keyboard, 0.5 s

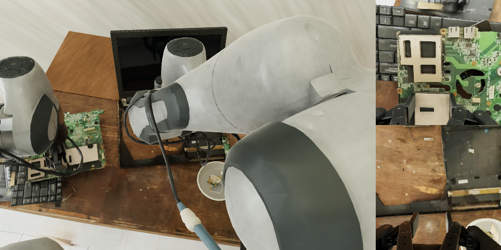R 23 750 436, 0 100 0, 100 0 3, 47. L -278 769 385, -1 100 0, -25 0 97, 53. Camera 845, 6 83 55, 100 -8 0

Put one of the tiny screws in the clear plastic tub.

R> a14 w8 q5 x1 L> d1 x39
